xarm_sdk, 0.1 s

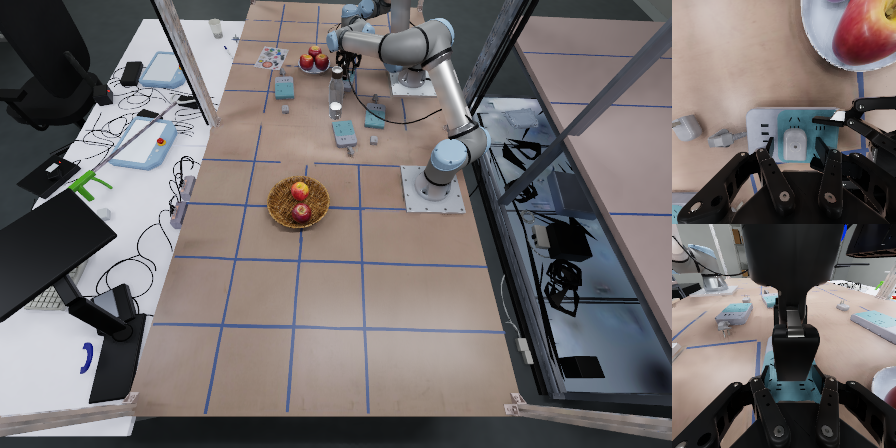R 368 -387 45, 15 86 -49, 98 -18 0, 68. L 371 -355 45, 0 0 -100, -18 -98 0, 68. Camera 445 1128 1024, -3 -49 -87, -100 -1 4
right.set_servo_cartesian([368.2, -386.9, 45.1, -179.9, -60.4, 79.6])
right.set_gripper_position(656)
left.set_servo_cartesian([370.9, -354.9, 45.2, -179.8, -0.1, -10.1])
left.set_gripper_position(655)

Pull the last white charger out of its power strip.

right.set_servo_cartesian([368.6, -385.0, 44.0, -179.6, -60.5, 79.4])
right.set_gripper_position(653)
left.set_servo_cartesian([370.1, -354.5, 43.1, -179.7, 0.1, -10.2])
left.set_gripper_position(658)
